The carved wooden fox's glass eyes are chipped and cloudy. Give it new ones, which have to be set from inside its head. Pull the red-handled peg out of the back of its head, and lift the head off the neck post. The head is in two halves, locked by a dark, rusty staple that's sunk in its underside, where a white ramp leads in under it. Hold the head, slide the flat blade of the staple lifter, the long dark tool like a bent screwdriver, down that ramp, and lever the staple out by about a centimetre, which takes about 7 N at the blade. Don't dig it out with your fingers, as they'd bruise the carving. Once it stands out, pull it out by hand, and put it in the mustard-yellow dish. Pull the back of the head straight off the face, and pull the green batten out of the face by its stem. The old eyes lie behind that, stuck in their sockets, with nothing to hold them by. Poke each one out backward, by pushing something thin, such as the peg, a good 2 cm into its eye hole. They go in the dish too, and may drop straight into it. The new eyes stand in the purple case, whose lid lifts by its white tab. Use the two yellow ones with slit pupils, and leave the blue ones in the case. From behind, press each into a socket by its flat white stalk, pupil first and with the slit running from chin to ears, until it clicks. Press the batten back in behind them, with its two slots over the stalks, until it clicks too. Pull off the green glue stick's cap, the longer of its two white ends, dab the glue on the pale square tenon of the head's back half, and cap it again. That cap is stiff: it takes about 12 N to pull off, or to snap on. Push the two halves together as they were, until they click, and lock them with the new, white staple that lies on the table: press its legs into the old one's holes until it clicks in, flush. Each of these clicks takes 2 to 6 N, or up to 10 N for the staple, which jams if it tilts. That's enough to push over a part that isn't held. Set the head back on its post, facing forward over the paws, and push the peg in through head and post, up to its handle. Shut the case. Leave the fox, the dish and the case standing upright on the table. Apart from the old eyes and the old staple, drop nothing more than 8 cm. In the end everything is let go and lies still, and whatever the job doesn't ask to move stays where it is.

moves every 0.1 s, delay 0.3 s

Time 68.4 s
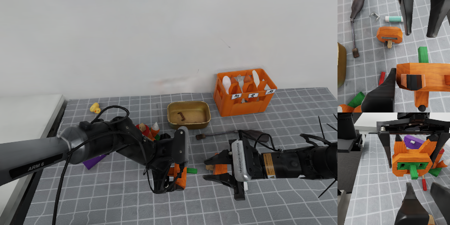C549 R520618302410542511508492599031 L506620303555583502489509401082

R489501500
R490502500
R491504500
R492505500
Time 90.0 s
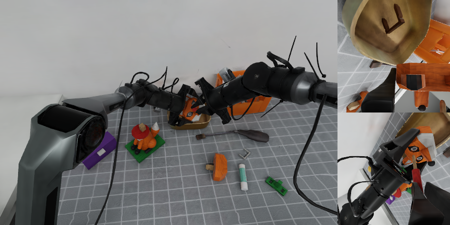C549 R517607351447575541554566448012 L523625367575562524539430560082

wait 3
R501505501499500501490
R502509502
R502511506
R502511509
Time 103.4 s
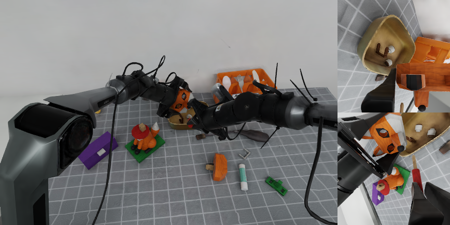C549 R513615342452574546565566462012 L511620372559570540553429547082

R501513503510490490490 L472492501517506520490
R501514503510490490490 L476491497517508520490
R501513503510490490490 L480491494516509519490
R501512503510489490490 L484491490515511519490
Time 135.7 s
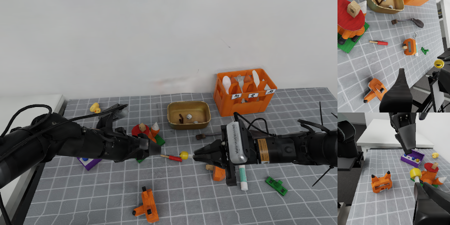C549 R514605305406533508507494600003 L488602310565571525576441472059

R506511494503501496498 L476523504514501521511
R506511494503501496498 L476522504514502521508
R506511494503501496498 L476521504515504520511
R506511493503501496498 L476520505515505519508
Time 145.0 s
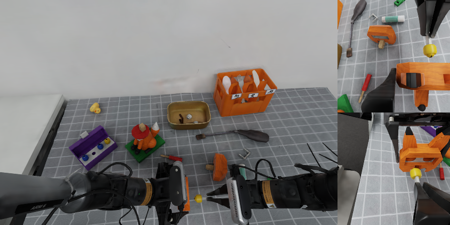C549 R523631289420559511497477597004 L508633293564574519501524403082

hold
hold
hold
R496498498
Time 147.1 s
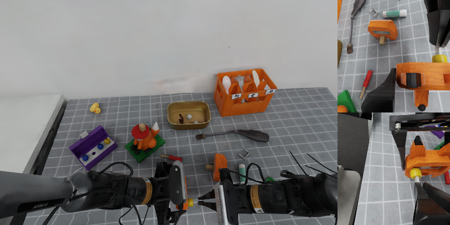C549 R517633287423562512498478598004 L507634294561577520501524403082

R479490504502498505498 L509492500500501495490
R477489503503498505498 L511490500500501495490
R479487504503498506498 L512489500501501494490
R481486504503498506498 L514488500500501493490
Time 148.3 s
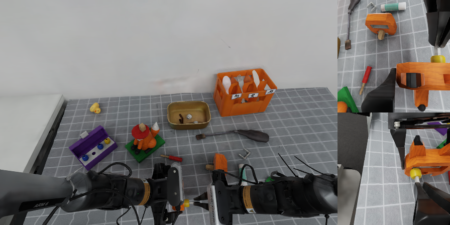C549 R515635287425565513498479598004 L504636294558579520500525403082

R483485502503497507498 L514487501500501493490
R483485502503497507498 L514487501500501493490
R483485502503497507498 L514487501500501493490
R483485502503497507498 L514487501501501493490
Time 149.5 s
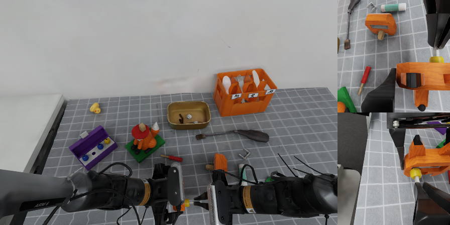C549 R515635287425565513499479598004 L505636293559579519501523403082

R508493501501498503498 L509491499501501495490
R508493501501498503498 L507493499501501497490
R508494501501498502498 L504495499
R508494501501498502498 L501498499
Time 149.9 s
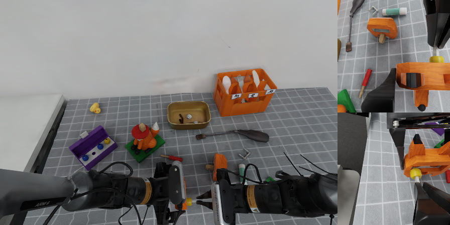C549 R517634288424563513499478598004 L507635294561577520502523403082

R509495501
R510495501501499501498 L497503500
R511496502501499501498 L495505500
R512497502 L493506500499499503490
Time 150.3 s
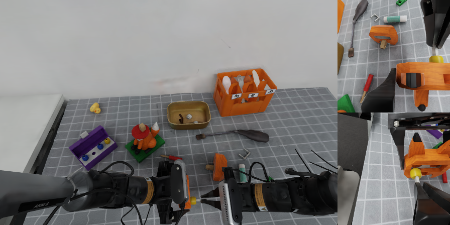C549 R520632288421560512498477597004 L509632294564574520501524403082

R512497502500500501498 L491508500499499504490
R511499502 L490510500499499505490
R505500501 L489511501500499506490
R497499499 L489512501500499506490
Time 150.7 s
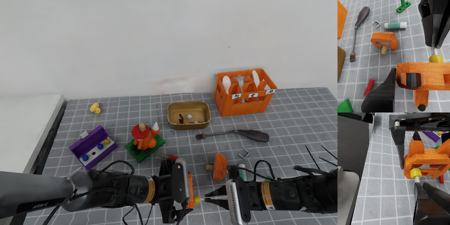C549 R522630288419558512497475597004 L511630294567571519502524403082

R493499499 L489511502500499506490
R495499500 L490510501500499505490
R497499502 L492509500500499504490
R499499503 L495507500
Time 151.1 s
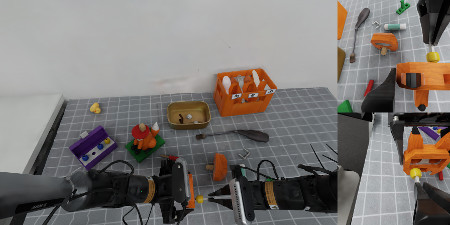C549 R524630288419558512497476597004 L511630294567571519502524403082

R499500503 L497504500
R499499503 L499502500
R499499503
R499499503
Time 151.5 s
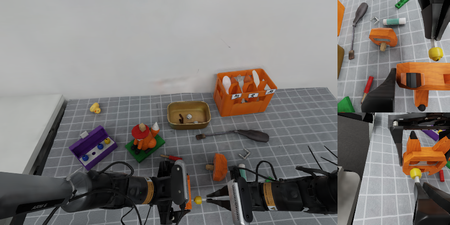C549 R523630288419558512497477597004 L509632293565574519500525403082

R499499502
hold
hold
hold
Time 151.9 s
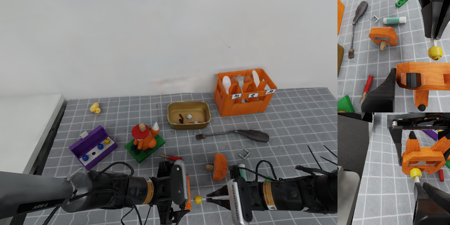C549 R523630288420558512497476597004 L509632293564574520501525403082

R497499500501500498498
R494498500501501497498
R492499500
R491498501
R491498501
R491498501
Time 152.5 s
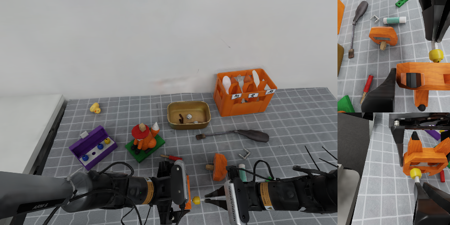C549 R521631288421560512496476597004 L509632293564574520501525403082

R493499501
R495500501
R496501500
R496501500
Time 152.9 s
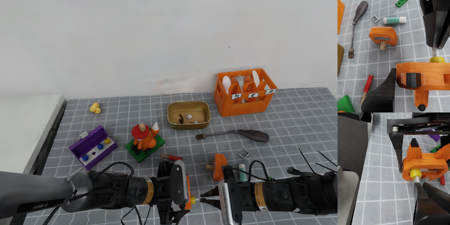C549 R518630288421560513497476597004 L509632293564574520501525403082

R497501500
R497501500
R492500500
R489500500
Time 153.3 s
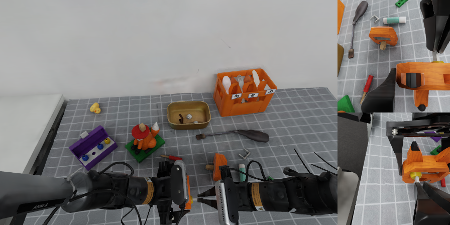C549 R517630288421560513498476597004 L509632293564574520501525403082

R488499500
R490498501 L501498501
R490496500 L503497501
R488496500 L504496501
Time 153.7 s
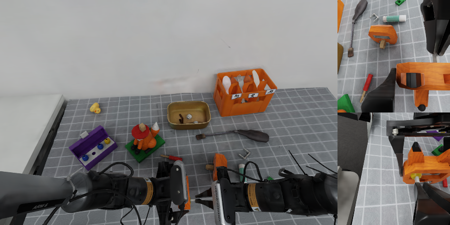C549 R515631288422562513498476597004 L508633293563575520501525403082

R486495499501498503498 L505495500
R485496499501498503498 L505495500
R490496500 L504496500
R494497500 L502498500
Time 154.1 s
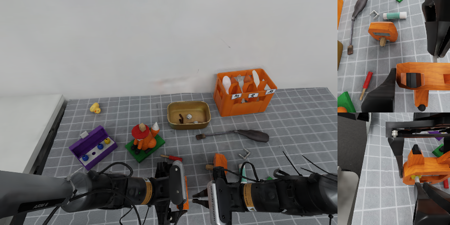C549 R513632288423562514498476597004 L507634294563575520502524403082

R495496499 L502497500
R495496499 L502497500
R495496499 L502498500
R494496499 L502498500
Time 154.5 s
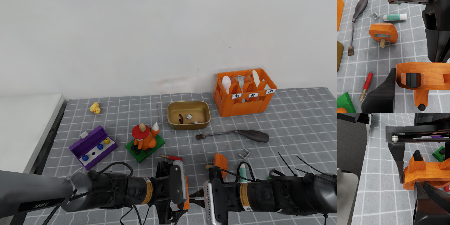C549 R512632288422562514498476597004 L508633294563575520502524403082

R495497500 L502498500
R495497500 L502498500
R495496499 L502498500
R496496499 L503497500
R496496499 L502498500
R496496499 L502498500
R496496499 L503498500
R496497499 L502498500
R496497499 L502498500
R496497499 L502498500
R496497500 L502498500
R496497500 L502498500
R501496500 L503498500
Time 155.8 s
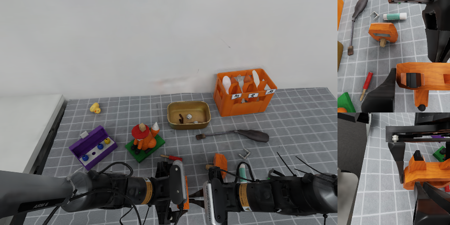C549 R512632288422562514498476597004 L508633294563575520502524403082

R506496501 L503498500
R506496501500500502514 L503498500
R505497500500500502512 L502498499
R504498499500501501507
R503498499 L495505501499499503490
R504498498 L493506501499498503490
R504498498 L494505502499498503490
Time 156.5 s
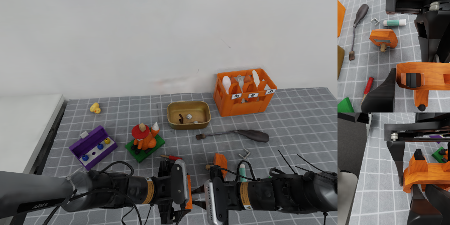C549 R512631289422561513497475597014 L510631293566572519501525403082

R508496498 L479508500497496503490
R513495499 L464510499494492504490
R514496499 L460512497494491504490
R519501500498501498500 L458514493491489503490
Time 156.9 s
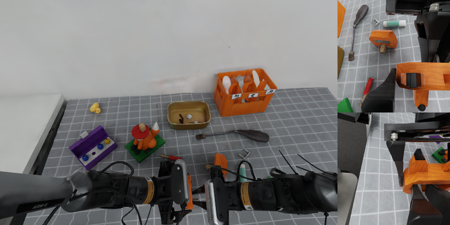C549 R512631289421560513497475597014 L510631293566572519501524403082

R523503500497502496500 L456516490489488503490
R521504500497502496500 L464513491490489502490
R515506500498502496500 L466513490490489502490
R511508500498502496500 L467513491491489502490
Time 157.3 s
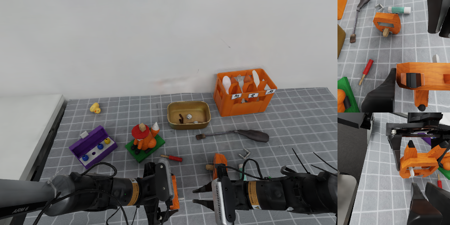C549 R514627288419557513497473596014 L499633293563575521512518402082

R509508501498503496500 L468513491491489503490
R509508501498503496500 L477510491494493503490
R508508502498503496500 L487513491495497502490
R509509501498503496500 L492517492496499502490
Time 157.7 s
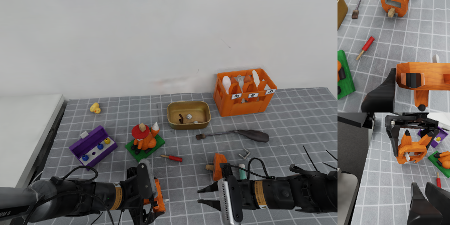C549 R517626288419557512496473596014 L489636292559578522525508404082

R508508501498503496500 L494519492496500501490
R506506501498502497500 L494518492496500501490
R503503501 L494516492496500501490
L495515492497501501490
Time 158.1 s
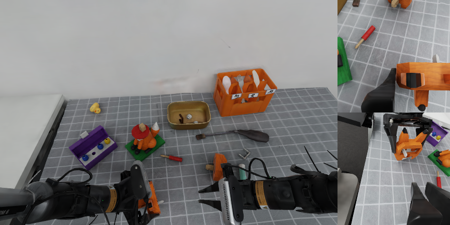C549 R518627288420558513497474597014 L486638292558579521529504405082

L495515492497501502490
L495515492497501502490
L494513492497500502490
L494510492497500502490
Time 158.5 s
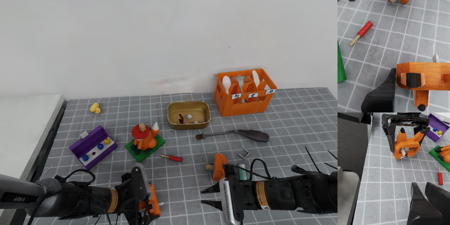C549 R519628288421560513498476597014 L486642291559579519529502404082

L494507492497500501490
L494507492497500501490
L495506491497500502490
L495506491497501502490
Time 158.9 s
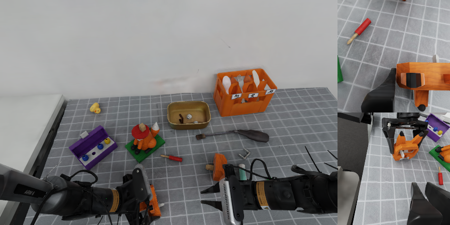C549 R519628288421560513498476597014 L486643291558579519529502404082

L495505493
L496504495
L497503497
L498502498
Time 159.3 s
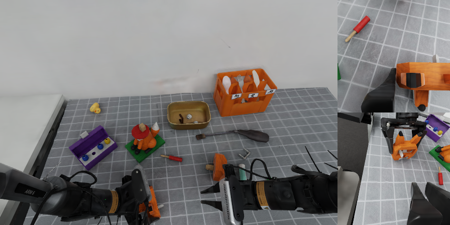C549 R519628288421560513498476597014 L486644290558579518529500404082

hold
hold
hold
hold
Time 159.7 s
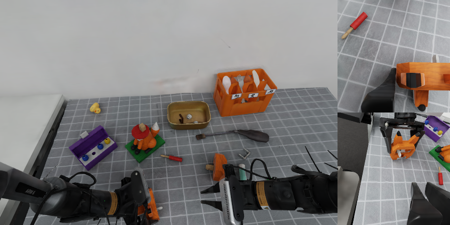C549 R519628288421560513498476597014 L485645289558580517529499404082

L500500500500500500518
L500500500500500500518
L500500500500500500514
hold
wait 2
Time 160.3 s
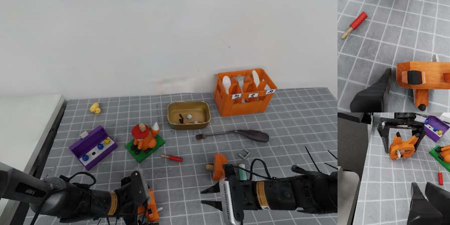C549 R519628288421560513498476597014 L485645289558580517529499404098

L488487497
L476474493500500501500
L467474501502494503500
L463481510504489505500
L471489514504488505500
L470495518506489507500
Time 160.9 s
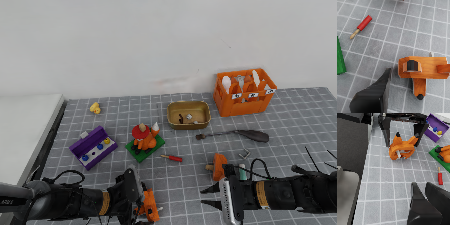C549 R519628288421560513498476597014 L481639289558579518529500404099

L467500521508490510500
L468502521508492511500
L466503521508494513500
L463504523508494515500
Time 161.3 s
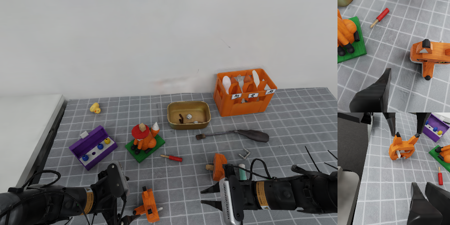C549 R519628288421560513498476597014 L471636293551581528539507408099

L467503521507494514500
L465503523506494515488
L462504524505493517488
L467503521504494514494
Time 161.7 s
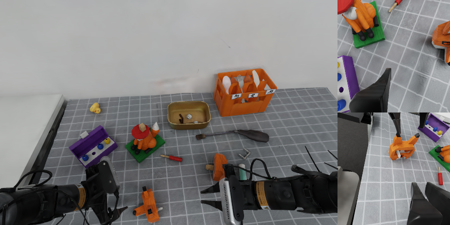C549 R519628288421560513498476597014 L460638299537585538542521412099

L476500528503491512486
L485497536502488509486
L498492542502486504480
L509490542501485500486
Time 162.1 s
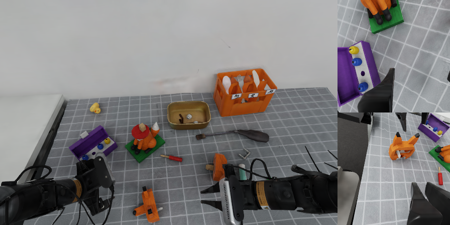C549 R519628288421560513498476597014 L450640305520588544542533415084

L511491532501488498494
L508492531498487499485
L502493530497487501486
L502493525496490500494
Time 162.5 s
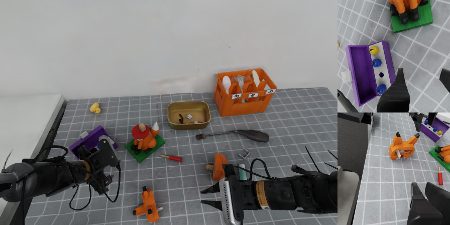C549 R519628288421560513498476597014 L449639318509588547551537422060

L497493525491492498486
L494494527486492497486
L492492528483493493493
L491491523484493491500
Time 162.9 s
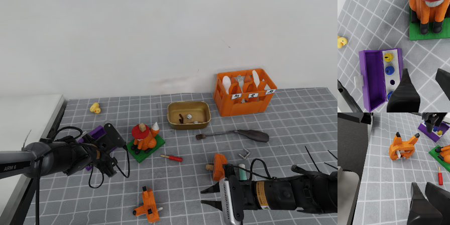C549 R519628288421560513498476597014 L450637328502589546560535428043

L492492518487495490500
L497494511491497492500
L497498509494498493500
L497500508496499493500
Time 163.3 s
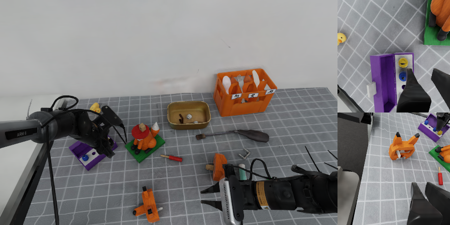C549 R519628288421560513498476597014 L446634337505596529568518429033

L496501509497499493500
L497500509497499494500
L498500509497499495500
L499500508498499495500
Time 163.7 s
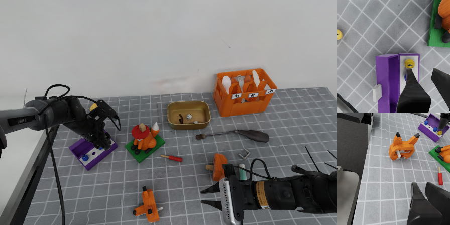C549 R519628288421560513498476597014 L445635339510597523570510429033

L499499508498498494500
L499499507498499495500
L501497505499499496500
L502497503
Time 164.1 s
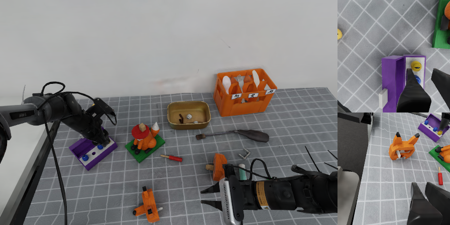C549 R519628288421560513498476597014 L443636342514597521571504430033

L503496502
L502497502
L502497502
L503496502
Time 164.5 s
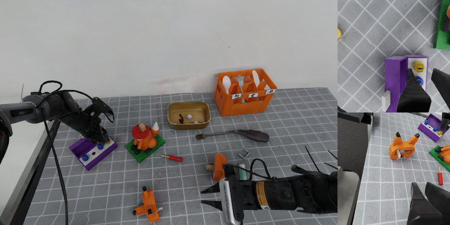C549 R519628288421560513498476597014 L442636343517597520572502430033

L502497502
L501498502
hold
hold
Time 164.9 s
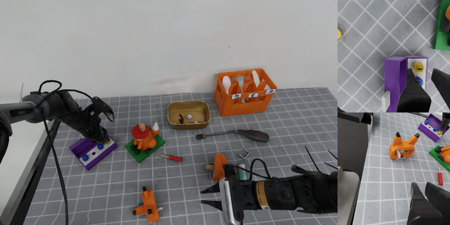C549 R519628288421560513498476597014 L443636343518596520572501431033

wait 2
L502505500
L503510500
L503511501
L502512501
L502511501
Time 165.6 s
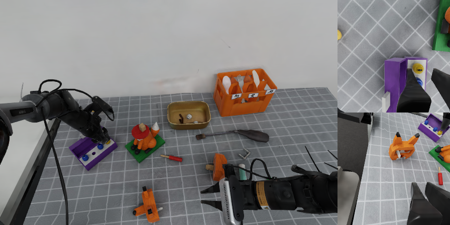C549 R519628288421560513498476597014 L443636344518596519572500431033

L502511501
L502511501
L503510501
L503507500
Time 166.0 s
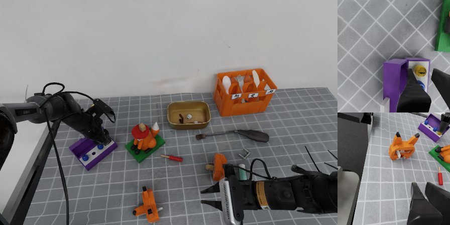C549 R519628288421560513498476597014 L443640344519596519573499431033

L502505499
L502503499
L502503499
L502502500500501501467
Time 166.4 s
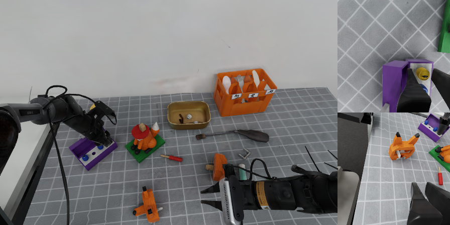C549 R519628288421560513498476597014 L443641344519596519573499431033

L502502499500501501467
L501502499500501501482
L500502499500501501482
L500502499500501501482
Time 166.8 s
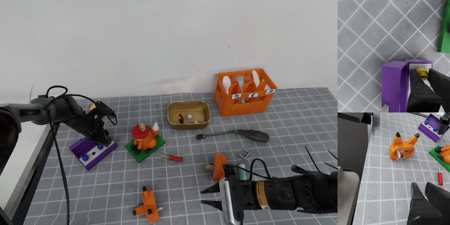C549 R519628288421560513498476597014 L444642344519596519572499431019

hold
hold
hold
hold
L500489499
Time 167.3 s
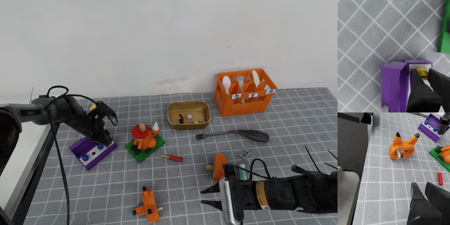C549 R519628288421560513498476597014 L444642344518596519572500430019

L500477499
L500467498
L500459500
R508494502501501502500 L509456496499498495490
R516487503501502504500 L518457490498496491490
